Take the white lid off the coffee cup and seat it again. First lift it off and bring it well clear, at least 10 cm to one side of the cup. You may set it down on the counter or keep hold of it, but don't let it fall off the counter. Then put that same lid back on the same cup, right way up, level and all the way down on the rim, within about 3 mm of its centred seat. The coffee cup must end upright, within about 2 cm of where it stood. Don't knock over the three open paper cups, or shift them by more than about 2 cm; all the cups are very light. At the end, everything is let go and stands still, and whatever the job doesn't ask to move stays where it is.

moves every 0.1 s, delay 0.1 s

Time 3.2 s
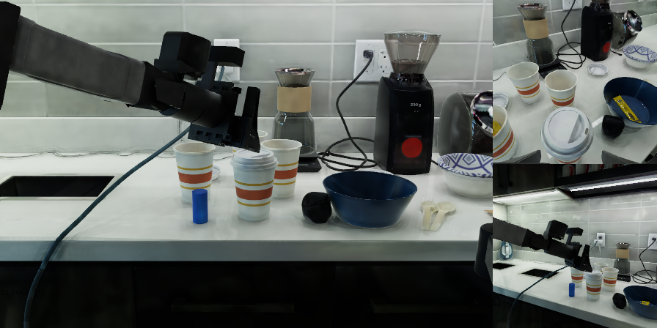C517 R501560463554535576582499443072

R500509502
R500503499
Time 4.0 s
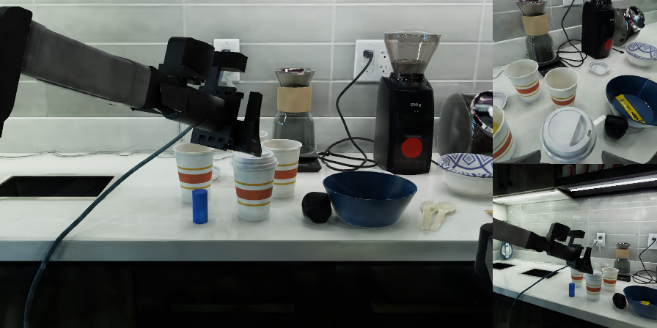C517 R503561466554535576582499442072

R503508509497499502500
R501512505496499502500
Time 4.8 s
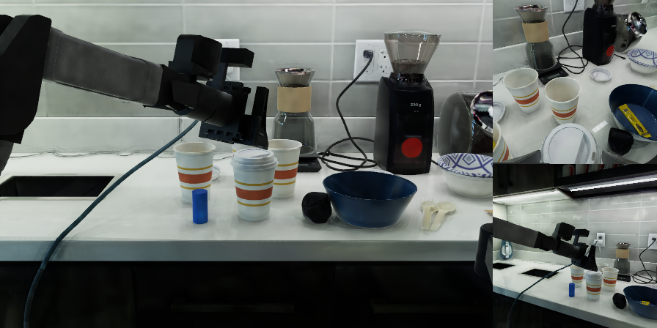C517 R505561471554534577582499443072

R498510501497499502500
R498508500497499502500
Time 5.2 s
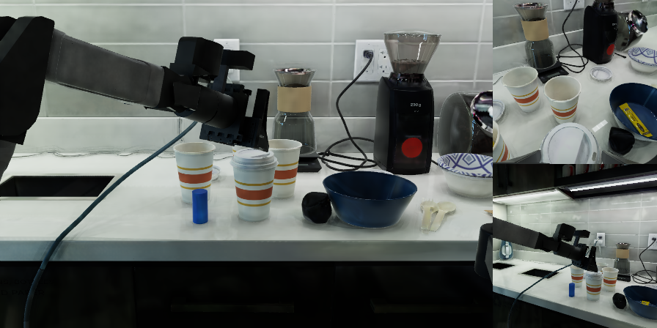C517 R505562472554534577582499443072

R498507500497499502500
R498508500497499502500
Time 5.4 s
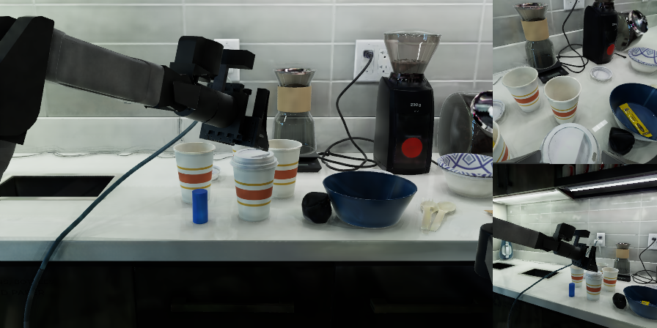C517 R505562472554535577582499443072

R498507499
R498504499
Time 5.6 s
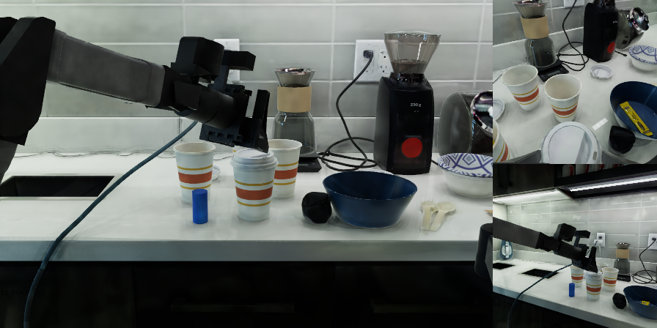C517 R505563472554536576582499443072

hold
hold
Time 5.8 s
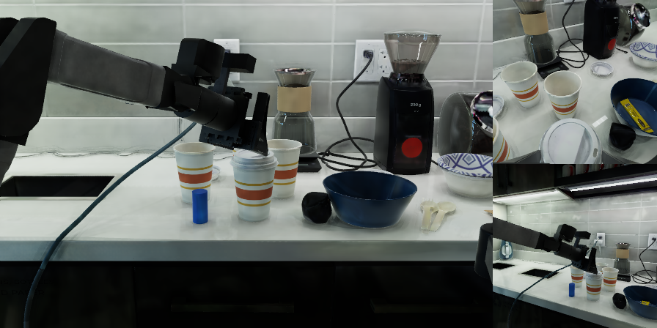C517 R505564471553538576582499443072

R500498501
R500498501
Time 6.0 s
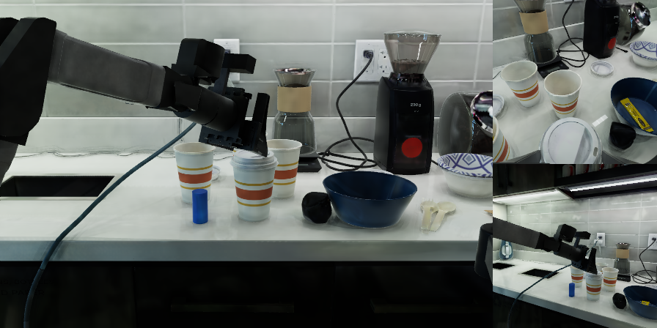C517 R505564472553538576582499443072

R500498501
R500498501
R500498501
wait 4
R500500501
R500501501
R500503502
R500505502
R500507502
R501509502
R501509501
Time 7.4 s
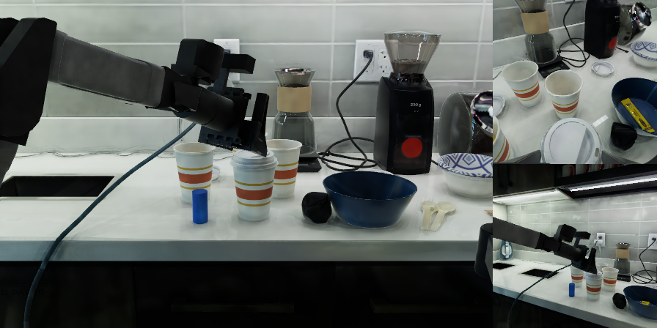C517 R505564472553538576582499443072

R501510500
R500510500
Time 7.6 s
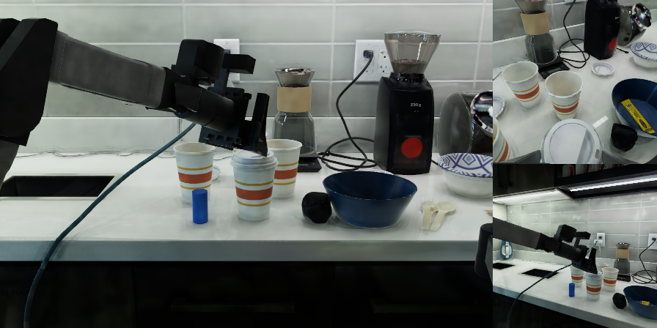C517 R505564472553537576582499443072

R500511499
R500512499
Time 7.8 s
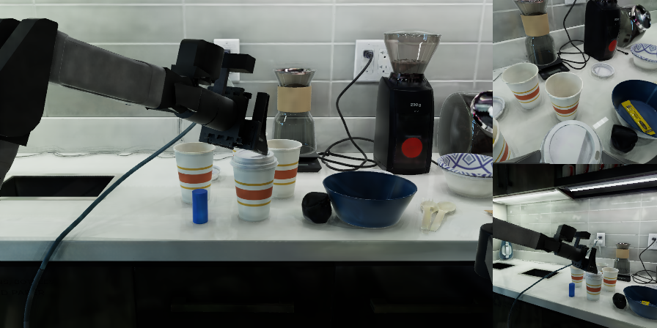C517 R505564472553536576582499443072

R500512499
R500512498
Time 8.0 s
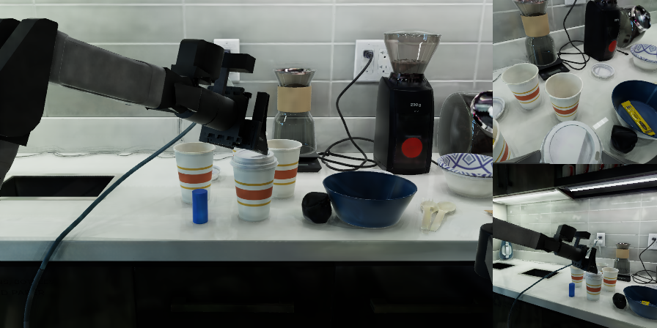C517 R505564472553536577582499443072

R500511498
R500507499
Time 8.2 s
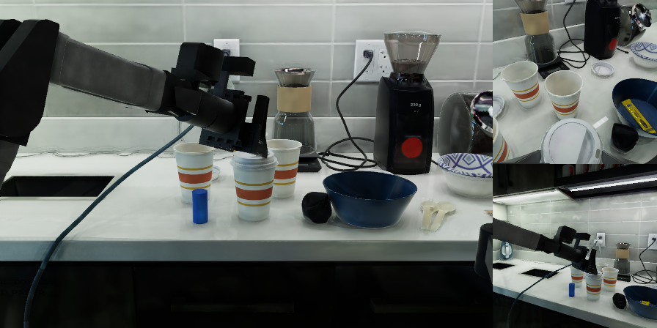C517 R505566472553537576582499443072

hold
R501498500
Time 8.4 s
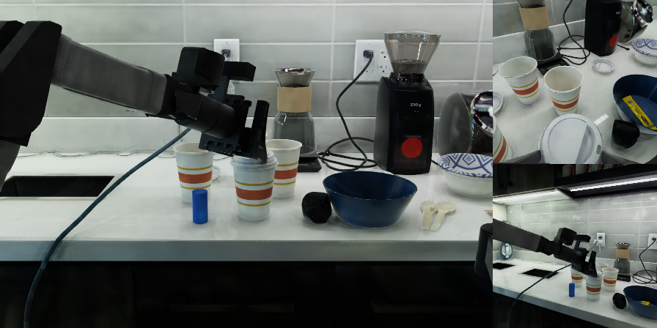C517 R505567472553538576582499443072

R501497500
R500498500
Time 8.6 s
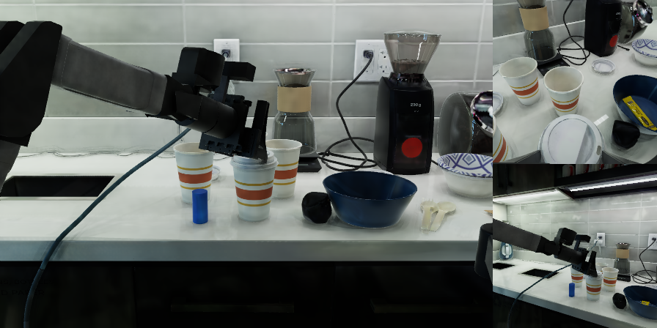C517 R505567472553537576582499443072

hold
hold
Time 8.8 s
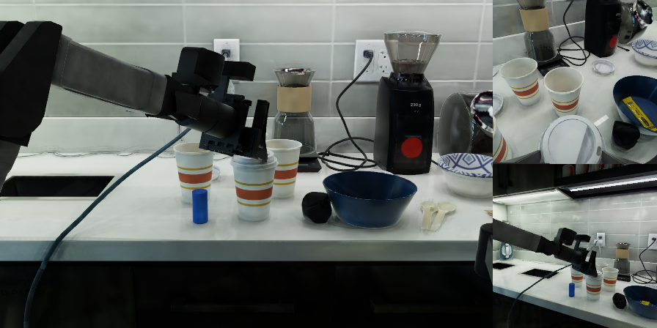C517 R505567472553537576582499443072

R500499499500500500491
R500499499500500500491
R500499499500500500495
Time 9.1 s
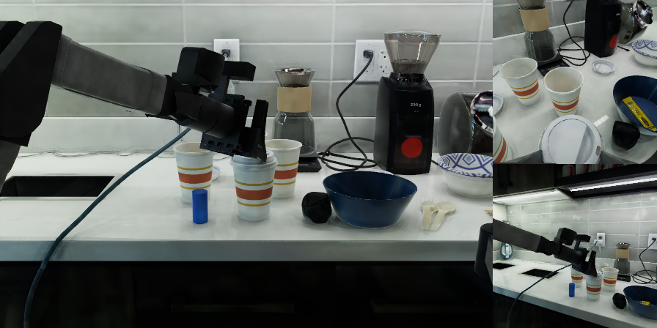C517 R505567472553537576582499443068

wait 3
R500493499500500500506
R500487499
R498476499
R496465499
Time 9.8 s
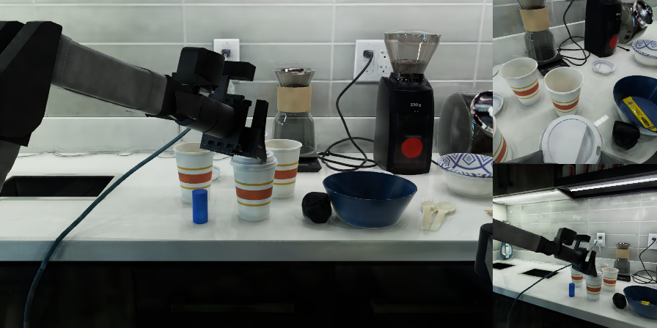C517 R505567472553538576582499443067

R485457499
R472454498
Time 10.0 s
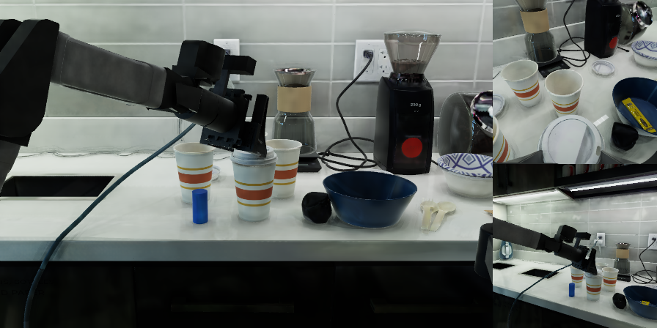C517 R505563472553538576582499443067

R458463495
R451465493
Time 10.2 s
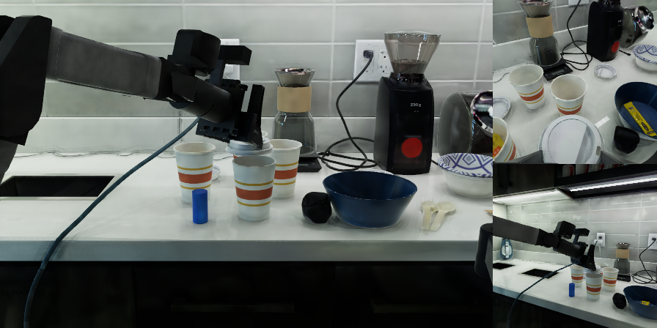C517 R501560473552538577583499445067

R452467491502502499500
R455476487501504499500
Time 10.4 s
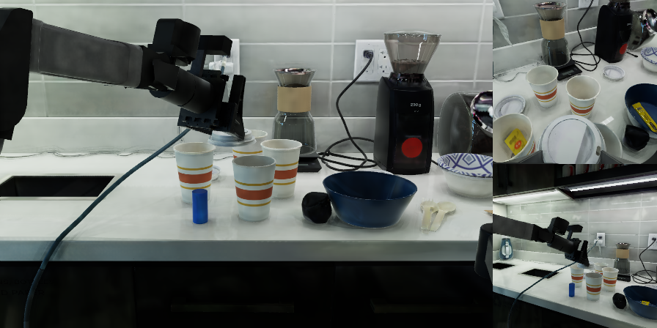C517 R492556474550538578585499447067

R458485486500505500500
R459490487499505500500
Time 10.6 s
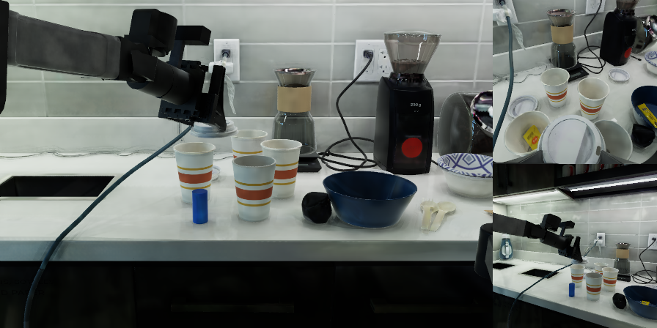C517 R484552474550536579585498447067

R458491487500505500500
R461489487500505500500
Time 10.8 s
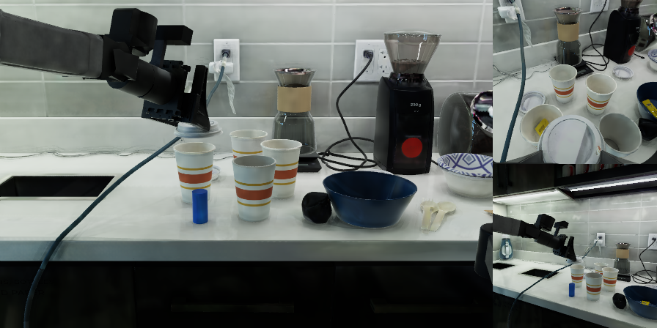C517 R475553474549538578585498448067

R467487487501505500500
R476485488502506500500
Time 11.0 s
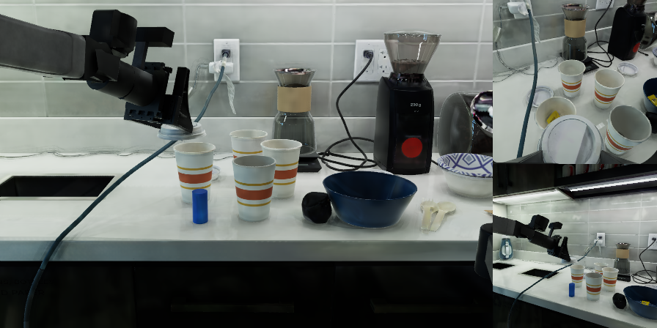C517 R468553473549538579585498448067

R483486488502506500500
R487488488501506500500
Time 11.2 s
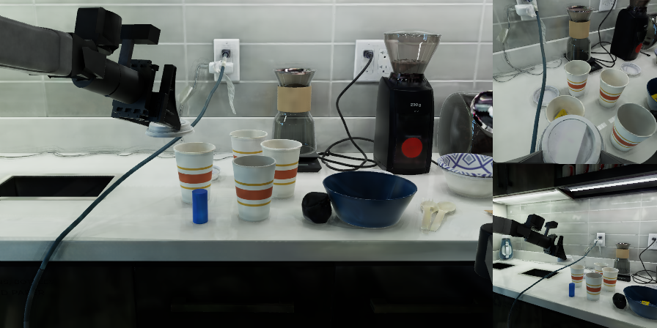C517 R465552473549537579585498447067

R488490488500505500500
R490490488500504500500
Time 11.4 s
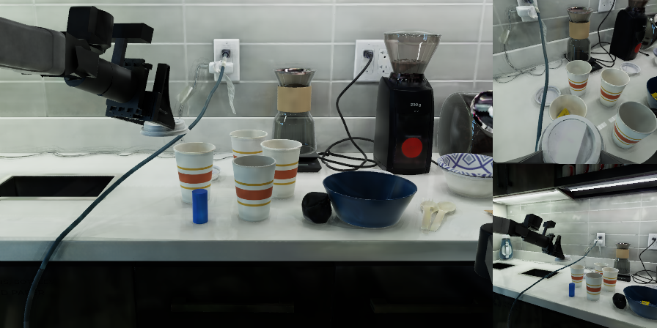C517 R463552473550537578584498446067

R491490488500503500500
R492490489501503500500
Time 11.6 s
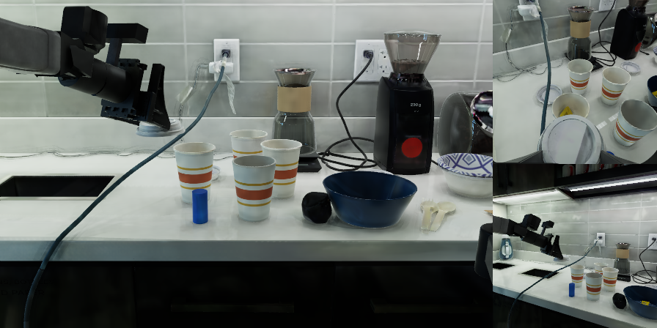C517 R460552473551537578584498446067

R492489489501503500500
R491489490501503500500
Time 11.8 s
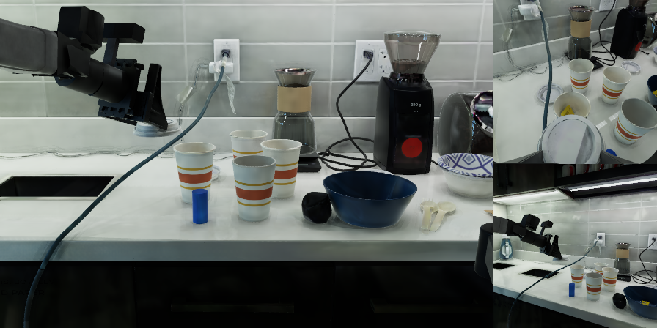C517 R459552472551538577584498446067

R492489490501503500500
R496489490501503500500
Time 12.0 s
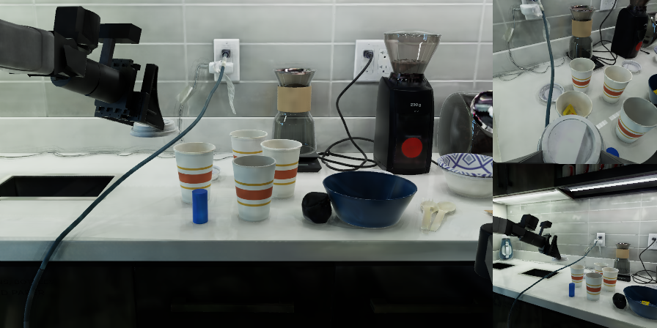C517 R458552473551537578584498446067

R499489490501503500500
R501489490501503499500
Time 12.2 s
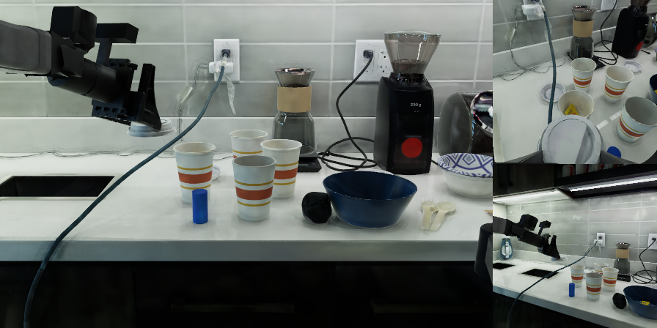C517 R457552473551537578584498446067

R500489490501503499500
R500490490501503500500
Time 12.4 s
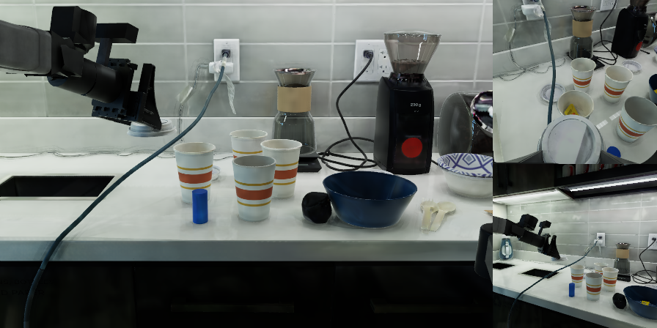C517 R457552472551537577584498446067

R500489492
R500493495
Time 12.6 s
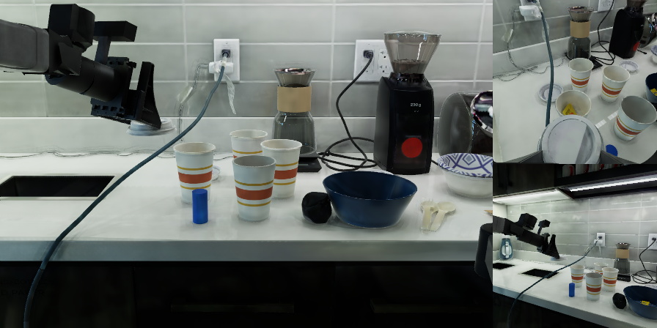C517 R457550471552537577583498444067

R500498498
hold
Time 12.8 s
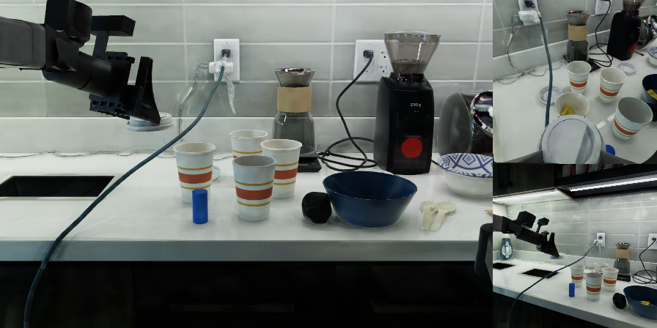C517 R457549470553536577583498444067

R499502501
R499502502
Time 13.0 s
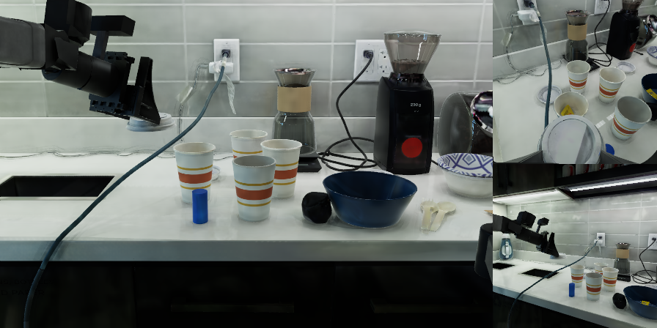C517 R457549470553536576582498443067

R500501502
R500500502
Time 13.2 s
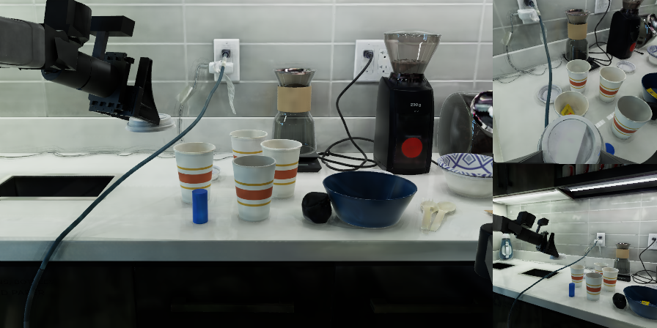C517 R457549470553537576582498443067

R500500502
R500500502
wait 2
R511501500
R521501498
R534503495
R545504493
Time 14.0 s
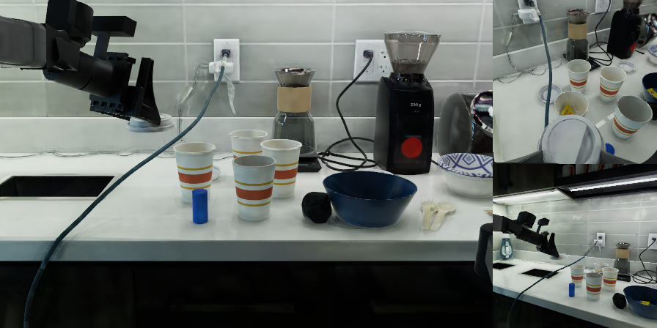C517 R459549469553537576583499444067

R541504494
R538506496500497498500
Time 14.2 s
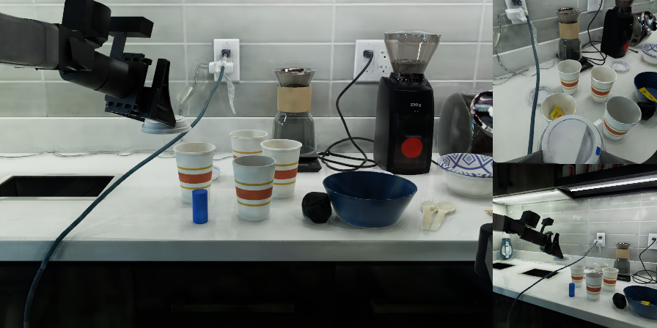C517 R467549467555537575581499441067

R535508498500495498500
R539511498500495499500
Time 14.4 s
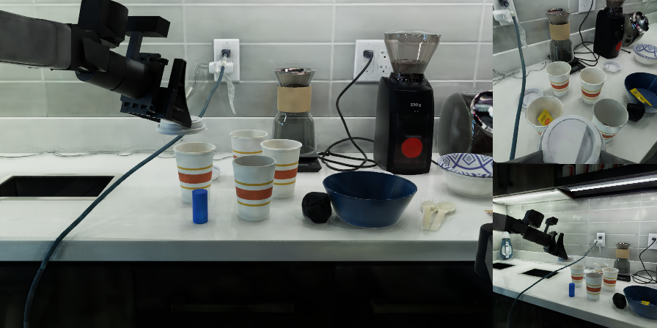C517 R473549465556537574580499441067

R532512499500496499500
R532515499500497499500
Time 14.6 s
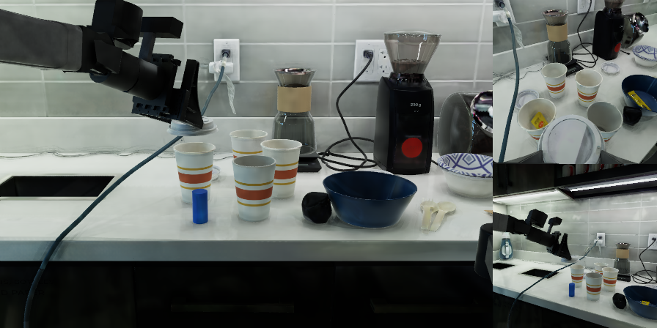C517 R479550464555537575581499441067

R528514501500496499500
R528514501500495499500
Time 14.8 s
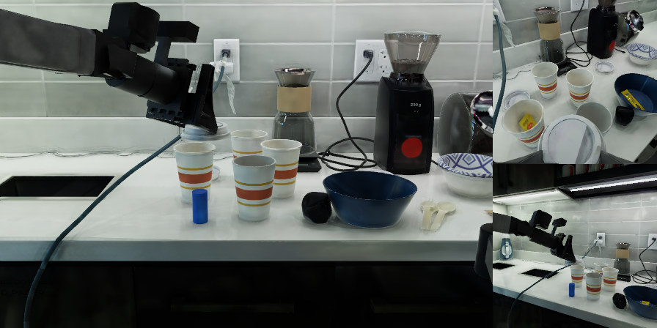C517 R484551463555537574580499440067

R527515500500496499500
R522511500500497498500
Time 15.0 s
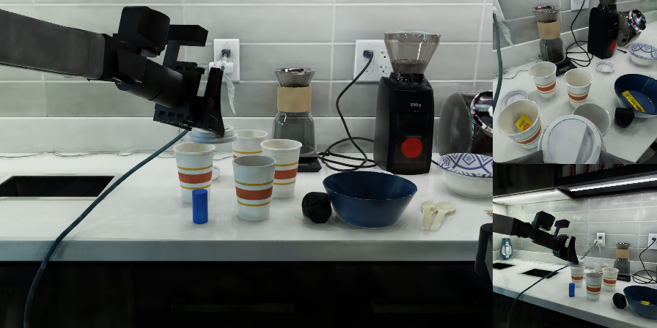C517 R488553462554538575581500441067

R516510503501497498500
R512509505501496498500
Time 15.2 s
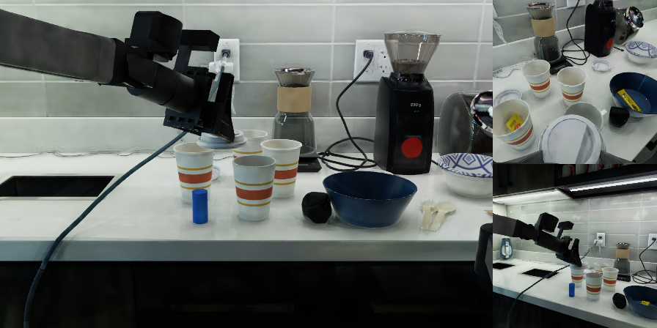C517 R491554461554538575581500441067

R512512505501497498500
R514514503
